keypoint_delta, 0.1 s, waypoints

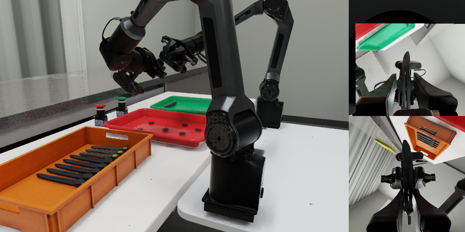R -29 49 877, -63 20 -75, 72 52 -46, 12. L -54 80 868, 39 26 88, -72 -52 47, 31. Camera 293, 0 27 96, 100 0 0

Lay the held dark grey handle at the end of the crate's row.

R500500500505503497495496503 L502498505495499501501504498
